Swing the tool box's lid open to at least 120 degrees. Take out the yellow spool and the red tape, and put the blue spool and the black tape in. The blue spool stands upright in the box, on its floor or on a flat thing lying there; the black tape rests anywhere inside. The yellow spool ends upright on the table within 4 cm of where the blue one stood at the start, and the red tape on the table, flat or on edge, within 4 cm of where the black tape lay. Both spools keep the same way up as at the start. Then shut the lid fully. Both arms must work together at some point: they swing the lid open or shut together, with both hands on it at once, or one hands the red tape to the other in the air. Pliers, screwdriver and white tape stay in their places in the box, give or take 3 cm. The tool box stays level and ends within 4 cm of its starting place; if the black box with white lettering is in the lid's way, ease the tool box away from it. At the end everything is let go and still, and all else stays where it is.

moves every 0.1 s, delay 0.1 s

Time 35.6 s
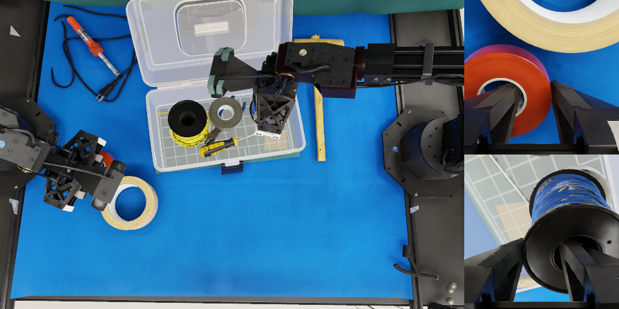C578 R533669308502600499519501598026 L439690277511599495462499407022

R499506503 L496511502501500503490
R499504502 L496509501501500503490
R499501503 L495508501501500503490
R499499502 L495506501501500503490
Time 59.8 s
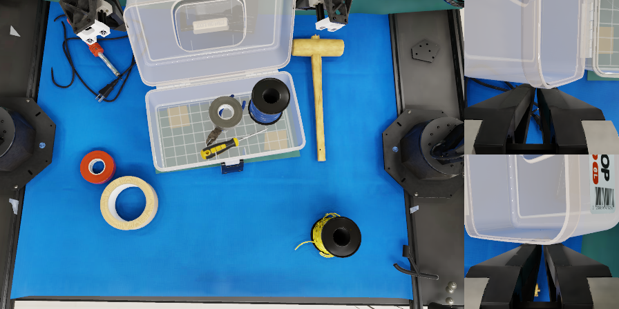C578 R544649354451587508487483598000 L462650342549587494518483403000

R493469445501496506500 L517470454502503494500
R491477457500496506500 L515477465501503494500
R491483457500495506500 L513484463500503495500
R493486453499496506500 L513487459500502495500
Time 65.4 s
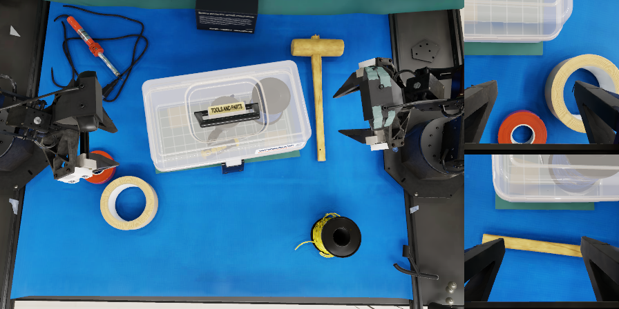C578 R564654302446584507485482597060 L459654286553584494515484402061

done
